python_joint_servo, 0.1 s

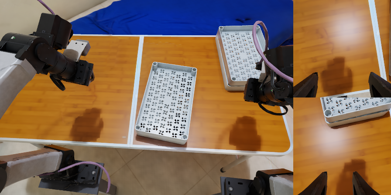R joints 11 67 52 -48 9 17, 281 -281 175, 48 -6 -87, -13 -99 -1, 29. L joints -8 69 68 -66 0 0, 265 274 229, 40 -5 -92, -13 -99 0, 60. Camera -78 0 731, 49 10 -87, 11 -99 -5
right.servo_j([0.192, 1.168, 0.912, -0.829, 0.152, 0.289])
right.gripper.move(0.029)
left.servo_j([-0.144, 1.201, 1.195, -1.151, -0.006, -0.007])
left.gripper.move(0.060)

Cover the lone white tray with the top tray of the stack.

right.servo_j([0.149, 1.161, 0.936, -0.833, 0.113, 0.233])
right.gripper.move(0.030)
